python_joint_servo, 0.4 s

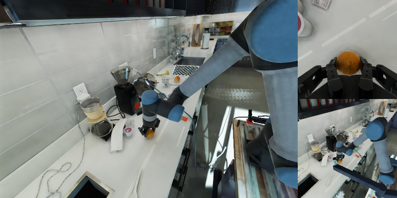R joints -180 -65 116 -150 -95 29, 562 110 27, 14 -9 -99, -50 -87 0, 45. Camera 288 525 591, 44 -72 -54, -88 -47 -8
arm.servo_j([-3.147, -1.130, 2.025, -2.614, -1.658, 0.512])
arm.gripper.move(0.045)

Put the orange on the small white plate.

arm.servo_j([-3.148, -1.135, 2.025, -2.613, -1.654, 0.511])
arm.gripper.move(0.005)
